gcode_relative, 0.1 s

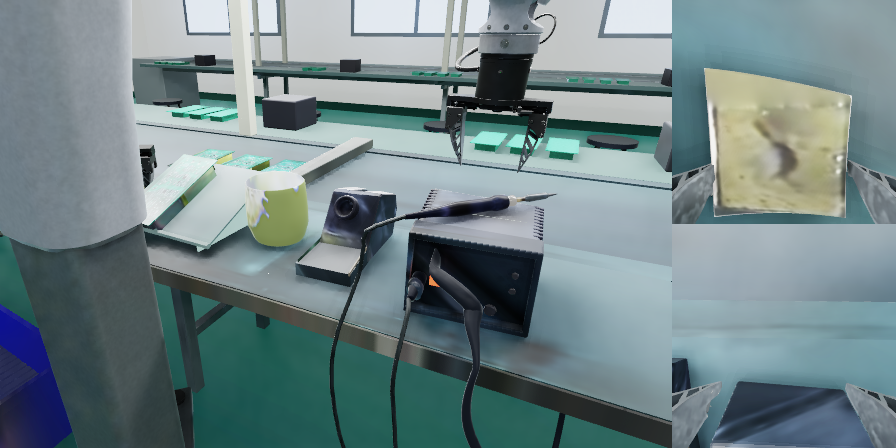R 378 -412 139, 0 -1 -100, -1 -100 1, 81. L 254 255 19, 5 2 -100, 52 -85 1, 83. Camera -305 -493 318, 82 41 -40, 44 -90 0

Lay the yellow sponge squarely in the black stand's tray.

T1 G91 G1 X0.0 Y0.0 Z0.0 A0.0 B0.0 C0.0 S82.6
T2 G91 G1 X0.5 Y0.3 Z0.4 A0.1 B-0.2 C0.2 S75.5
